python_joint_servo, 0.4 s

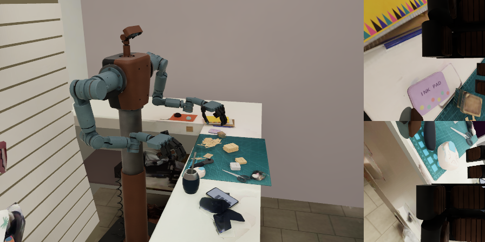R joints 93 -100 28 62 -99 -90 -63, 376 -213 88, 31 19 -93, -66 75 -6, 83, tips -75 -62 116, -96 -156 118, -74 -170 114, -14 -81 61, 6 -92 53. L joints -70 -70 -115 94 -119 -46 -76, 424 403 65, 2 0 -100, 100 -5 2, 94, tips -77 62 115, -96 168 113, -72 182 110, -12 82 61, 8 92 52. Camera 949 -1674 855, -32 88 -34, 94 35 0
right.servo_j([1.628, -1.750, 0.487, 1.078, -1.728, -1.571, -1.104])
right.gripper.move(0.083)
right.move_thumb(-0.075, -0.062, 0.116)
right.move_index(-0.096, -0.156, 0.118)
right.move_middle(-0.074, -0.170, 0.114)
right.move_ring(-0.014, -0.081, 0.061)
right.move_little(0.006, -0.092, 0.053)
left.servo_j([-1.221, -1.229, -2.009, 1.635, -2.071, -0.801, -1.325])
left.gripper.move(0.094)
left.move_thumb(-0.077, 0.062, 0.115)
left.move_index(-0.096, 0.168, 0.113)
left.move_middle(-0.072, 0.182, 0.110)
left.move_ring(-0.012, 0.082, 0.061)
left.move_little(0.008, 0.092, 0.052)

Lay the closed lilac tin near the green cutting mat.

right.gripper.move(0.085)
right.move_thumb(-0.074, -0.062, 0.116)
right.move_index(-0.096, -0.155, 0.118)
right.move_ring(-0.014, -0.082, 0.062)
left.servo_j([-1.224, -1.236, -2.008, 1.614, -2.079, -0.810, -1.301])
left.gripper.move(0.096)
left.move_thumb(-0.077, 0.063, 0.115)
left.move_little(0.008, 0.092, 0.053)
